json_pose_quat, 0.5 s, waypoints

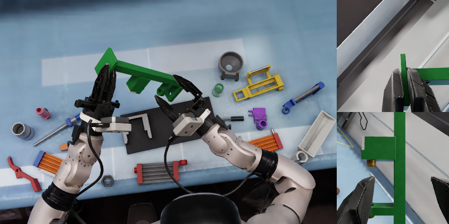R 345 13 241, 75 64 16, 42 -65 63, 64. L 358 130 339, 83 -38 40, 3 -69 -73, 7. Camera 86 37 952, 28 -3 -96, -10 -100 0
{"right": {"position": [0.345, 0.013, 0.241], "rotation": [0.006, -0.497, -0.415, -0.762], "gripper": 0.064}, "left": {"position": [0.358, 0.130, 0.339], "rotation": [0.201, -0.427, 0.342, -0.812], "gripper": 0.007}}

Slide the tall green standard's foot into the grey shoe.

{"right": {"gripper": 0.063}, "left": {"position": [0.351, 0.129, 0.349], "rotation": [0.205, -0.408, 0.347, -0.819], "gripper": 0.000}}
